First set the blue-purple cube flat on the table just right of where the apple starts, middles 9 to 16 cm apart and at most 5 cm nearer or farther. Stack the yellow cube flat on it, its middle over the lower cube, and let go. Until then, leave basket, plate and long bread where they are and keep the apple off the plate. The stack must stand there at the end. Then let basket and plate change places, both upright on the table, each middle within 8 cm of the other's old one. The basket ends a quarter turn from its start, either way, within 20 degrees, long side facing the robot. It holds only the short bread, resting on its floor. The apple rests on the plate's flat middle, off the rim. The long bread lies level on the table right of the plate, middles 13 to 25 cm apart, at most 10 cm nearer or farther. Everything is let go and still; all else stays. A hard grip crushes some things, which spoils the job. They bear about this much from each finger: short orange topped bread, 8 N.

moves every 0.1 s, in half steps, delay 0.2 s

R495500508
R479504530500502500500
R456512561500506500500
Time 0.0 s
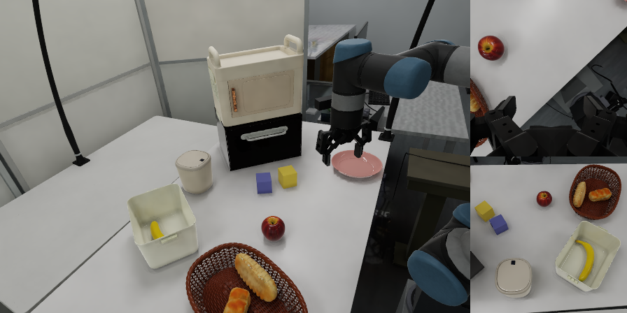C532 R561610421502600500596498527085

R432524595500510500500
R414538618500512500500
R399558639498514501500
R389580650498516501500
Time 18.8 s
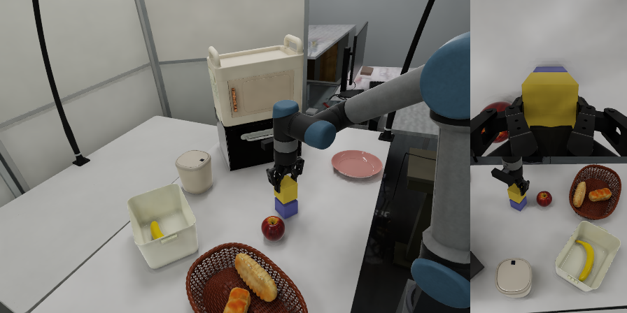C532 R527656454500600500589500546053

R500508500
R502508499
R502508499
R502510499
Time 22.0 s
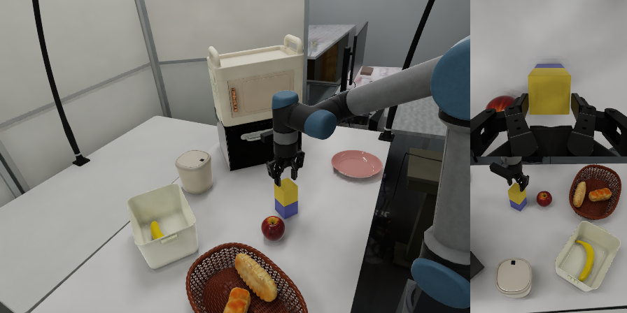C532 R527648454500600500589500546043

R500500500500500500491
hold
hold
R520496528507500493500
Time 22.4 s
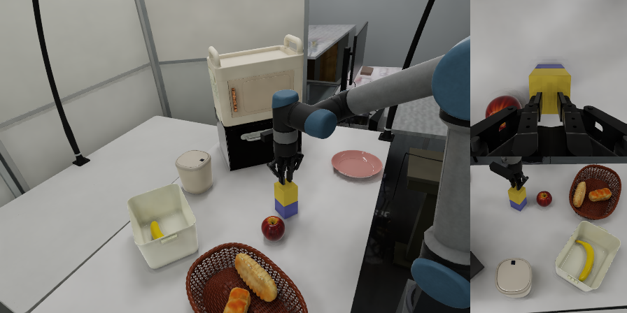C532 R527648454500600500589500546020

R567482583518498477500
R610466634528498461500
R607464624526500462500
R559480567513500480500
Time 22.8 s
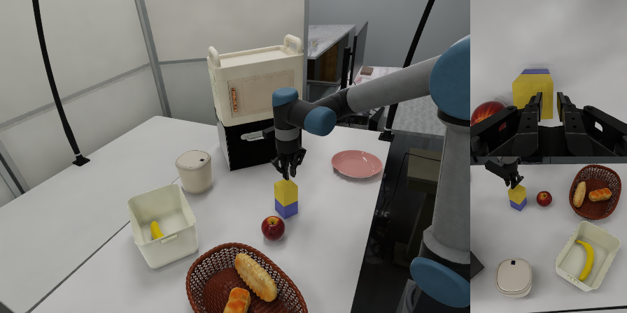C532 R537645466512599509588485546020

R516496518503500493500
hold
hold
hold
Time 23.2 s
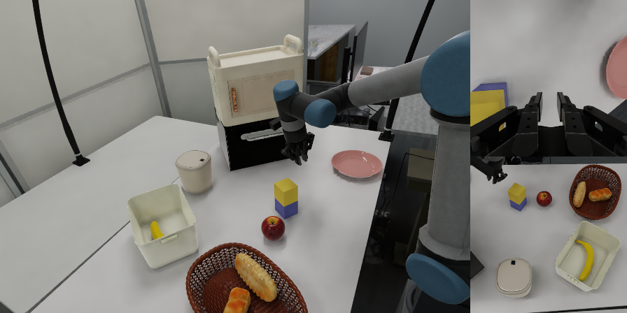C532 R544642475521597515586474545020

R514516519504500495500
R555556560512500481500
R606604604521502463500
R651632623525502446500
R670630608523504443500
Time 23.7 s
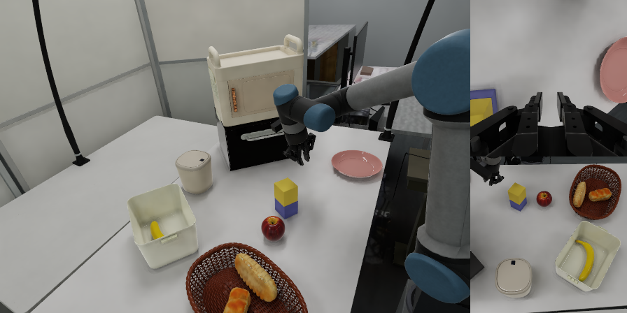C532 R552651484531593521583463542020

R657604576518504446500
R611566541511502465500
R553530514505500482500
R517510501
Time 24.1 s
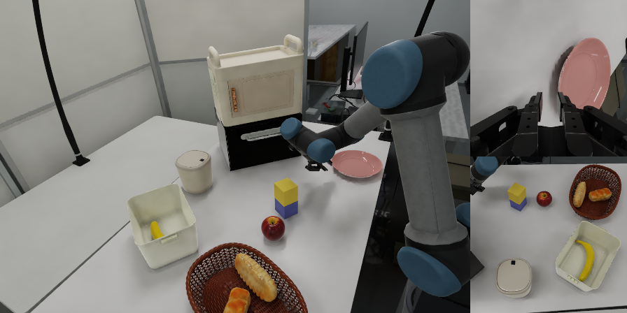C532 R579670500559574531566433534020

R502504496
R502504496
R502502496
R503502498
R502502499
hold
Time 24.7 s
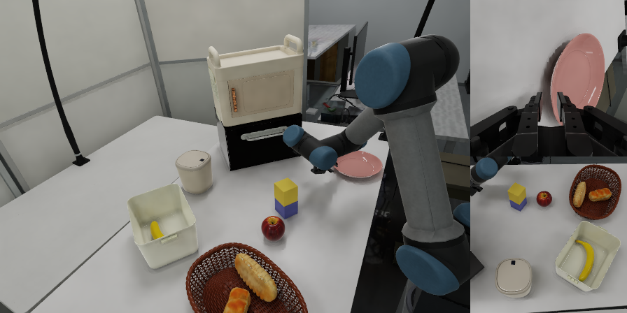C532 R581671500560573532565432534020

R510504501
R517506501
R523506502
R513504501
R511508503
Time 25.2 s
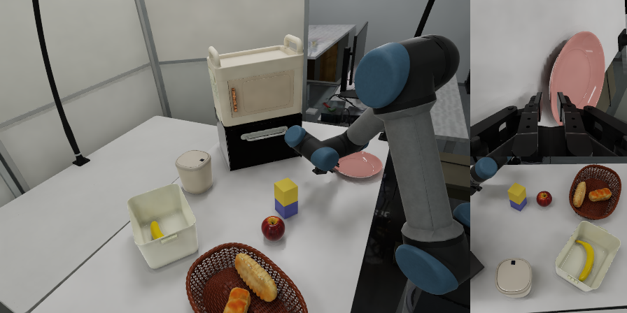C532 R584672500560573532565432534020

R508510505
R511512507
R509512506
R510512505
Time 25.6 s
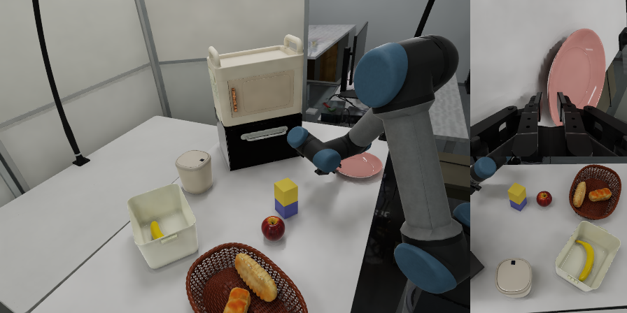C532 R585673501560573532565432534020

R508510505
R508510505
R507508503
R507508503
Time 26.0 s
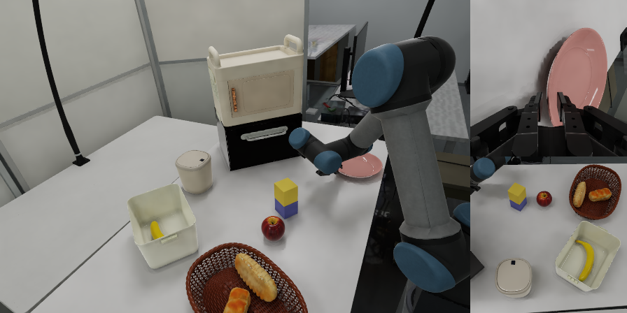C532 R587675502560573532565432534020

R507506503
R504508502
R504508502
R504508502
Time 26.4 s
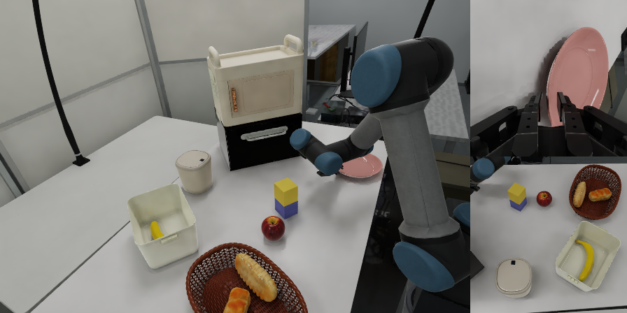C532 R588676502560573532565432534020

R506506501
R504506502
R503506501
R504506502
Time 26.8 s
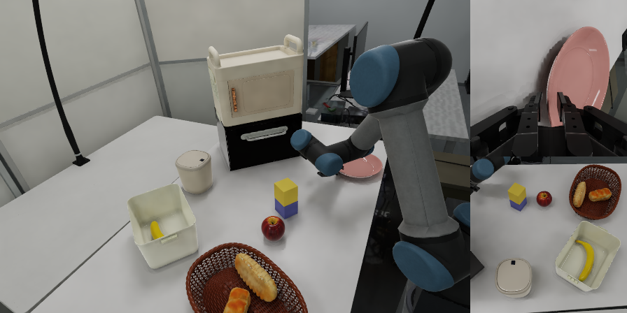C532 R589677503560573532565432534020

R504504502
R504504502
R504506502
R504506502
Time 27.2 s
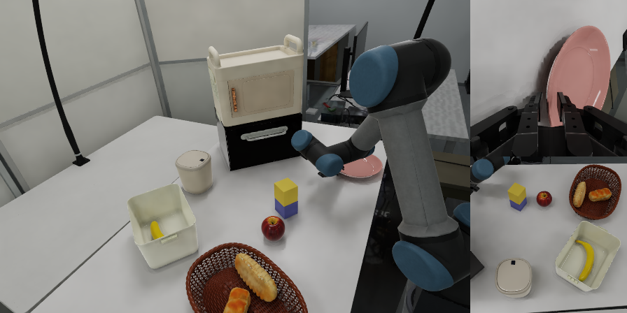C532 R589678503560573532565432534020

R504506502
R501504502
hold
hold
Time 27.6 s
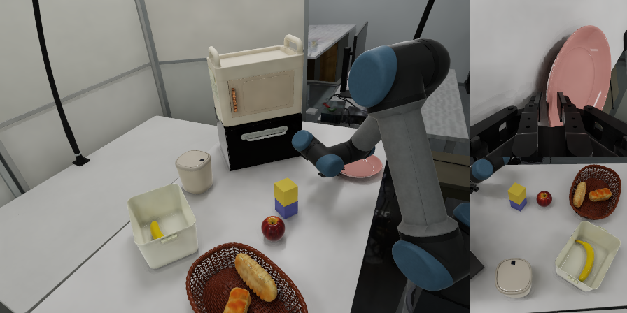C532 R590678503560573532565432534020

hold
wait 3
R500500500500500500480
R500498500500500500480
R500498500500500500481
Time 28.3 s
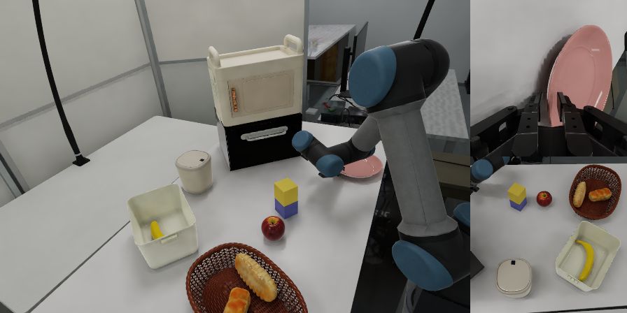C532 R590679503560573532565432534019

R500498500500500500494
R500498500500500500493
R500498500500500500493
R500486500
R500474500
R500466500
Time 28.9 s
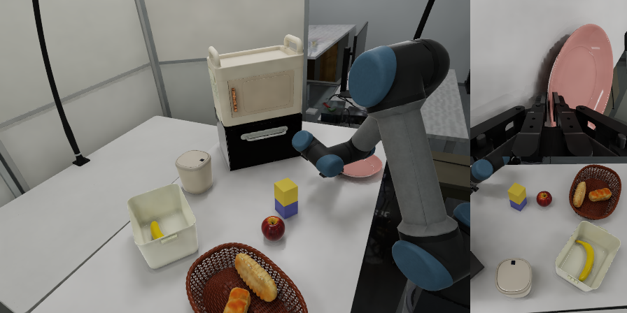C532 R590678503560573532565432534007

R498466501
R498466501
R499476503
R500488500
